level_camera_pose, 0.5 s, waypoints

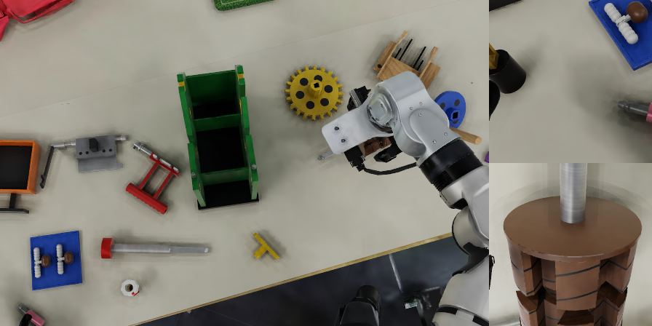R 199 787 255, -2 100 6, -44 -6 90, 82. L -371 785 -28, 7 47 88, 94 26 -21, 81. Camera 835, 0 97 25, 100 0 0
R550697314498600506456494590082 L407696243507547588594526479081

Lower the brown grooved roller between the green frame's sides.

R549701313497600504456495590082
